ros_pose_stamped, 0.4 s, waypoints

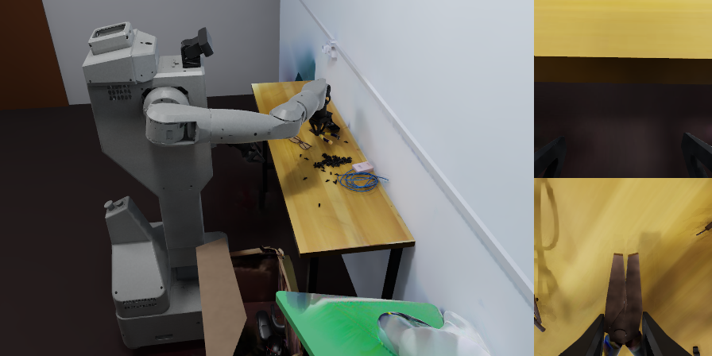R 633 247 51, 0 0 -100, 82 57 0, 29. L 366 252 -55, 78 1 -62, 2 -100 0, 89. Camera 133 -1592 1090, 12 82 -56, 99 -14 0
right_pose: {position: {x: 0.6334, y: 0.2474, z: 0.0513}, orientation: {x: -0.465, y: -0.885, z: 0.002, w: 0.001}}
right_gripper: {position: 0.0291}
left_pose: {position: {x: 0.3664, y: 0.2519, z: -0.0548}, orientation: {x: -0.901, y: -0.008, z: -0.434, w: 0.002}}
left_gripper: {position: 0.0889}

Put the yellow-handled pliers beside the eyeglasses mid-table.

right_pose: {position: {x: 0.6323, y: 0.2690, z: 0.0201}, orientation: {x: -0.459, y: -0.888, z: 0.005, w: 0.002}}
right_gripper: {position: 0.0000}
